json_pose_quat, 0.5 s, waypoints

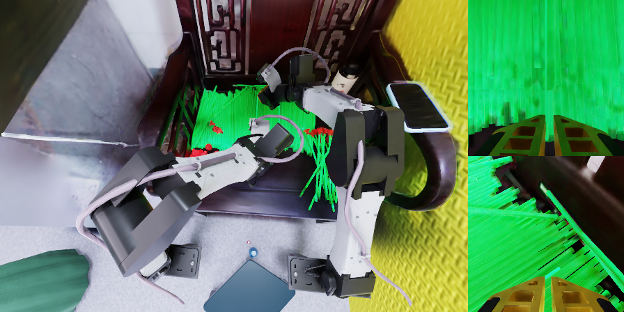R 570 -28 46, 45 65 -61, 83 -55 2, 3. L 359 -19 25, 56 1 -83, 0 -100 -2, 4. Camera 95 9 613, 36 7 -93, 9 -100 -4
{"right": {"position": [0.570, -0.028, 0.046], "rotation": [0.200, -0.788, -0.429, -0.392], "gripper": 0.003}, "left": {"position": [0.359, -0.019, 0.025], "rotation": [0.008, -0.956, 0.002, -0.293], "gripper": 0.004}}

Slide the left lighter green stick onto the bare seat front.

{"right": {"position": [0.560, -0.031, 0.025], "rotation": [0.201, -0.804, -0.424, -0.365]}, "left": {"position": [0.308, -0.019, 0.026], "rotation": [0.003, -0.957, 0.003, -0.290], "gripper": 0.000}}
